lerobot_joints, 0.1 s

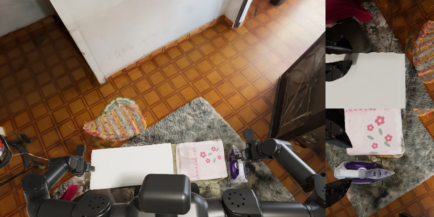R joints -60 -96 83 -112 -120 56 -33, 242 -448 198, 1 0 -100, -3 -100 0, 69. L joints -48 75 -92 -82 99 40 11, 249 498 25, 1 0 -100, 3 -100 0, 24. Camera 68 -5 1410, 40 0 -92, -5 -100 -2
{"right_j1.pos": -59.7, "right_j2.pos": -95.6, "right_j3.pos": 83.3, "right_j4.pos": -112.3, "right_j5.pos": -120.1, "right_j6.pos": 55.8, "right_j7.pos": -33.2, "right_grip.pos": 66, "left_j1.pos": -47.8, "left_j2.pos": 75.2, "left_j3.pos": -92.3, "left_j4.pos": -81.9, "left_j5.pos": 98.7, "left_j6.pos": 39.7, "left_j7.pos": 10.9, "left_grip.pos": 23}

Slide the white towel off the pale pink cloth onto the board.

{"right_j1.pos": -59.7, "right_j2.pos": -95.6, "right_j3.pos": 83.3, "right_j4.pos": -112.3, "right_j5.pos": -120.1, "right_j6.pos": 55.8, "right_j7.pos": -33.2, "right_grip.pos": 67, "left_j1.pos": -49.2, "left_j2.pos": 78.0, "left_j3.pos": -91.5, "left_j4.pos": -85.7, "left_j5.pos": 99.8, "left_j6.pos": 41.8, "left_j7.pos": 12.5, "left_grip.pos": 23}
